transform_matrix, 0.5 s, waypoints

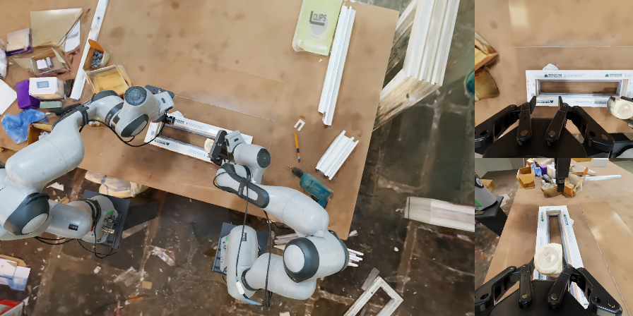R 408 -126 137, 9 62 -78, 99 -15 -1, 62. L 469 109 190, 1 -1 -100, -8 -100 1, 55. Camera 254 -266 1436, 10 2 -99, 22 -97 1
right matrix: 0.125 0.988 0.088 0.408 0.769 -0.153 0.621 -0.126 0.627 -0.010 -0.779 0.137; gripper: 0.062
left matrix: 0.997 -0.075 0.009 0.469 -0.075 -0.997 -0.007 0.109 0.009 0.006 -1.000 0.190; gripper: 0.055

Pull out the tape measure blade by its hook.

right matrix: 0.062 0.997 0.041 0.417 0.776 -0.074 0.626 -0.076 0.627 -0.007 -0.779 0.131; gripper: 0.023
left matrix: 0.997 -0.074 0.010 0.480 -0.074 -0.997 -0.004 0.039 0.010 0.003 -1.000 0.150; gripper: 0.056
